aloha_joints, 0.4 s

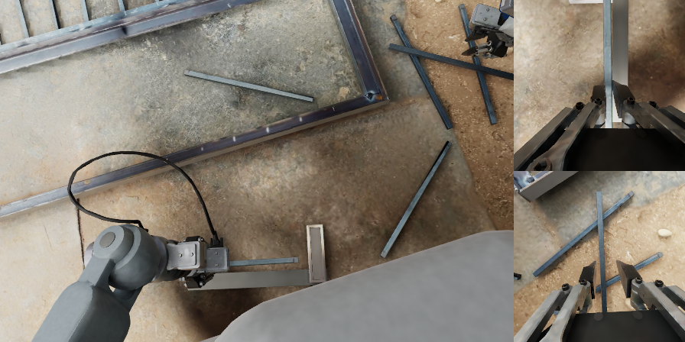R joints -37 39 0 45 -6 -1 -58, 477 -540 105, 27 20 -94, 83 -54 12, 30. L joints 69 -51 8 -102 32 14 62, 200 85 78, -10 -41 -91, -97 24 0, 11. Camera 109 41 1181, 22 -7 -97, -30 -95 0
[1.207, -0.896, 0.144, -1.782, 0.557, 0.247, 1.089, 0.11, -0.647, 0.680, 0.007, 0.792, -0.110, -0.020, -1.008, 0.29]

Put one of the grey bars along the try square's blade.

[1.194, -0.913, 0.156, -1.781, 0.569, 0.260, 1.096, 0.00, -0.646, 0.681, 0.006, 0.790, -0.111, -0.019, -1.008, 0.30]
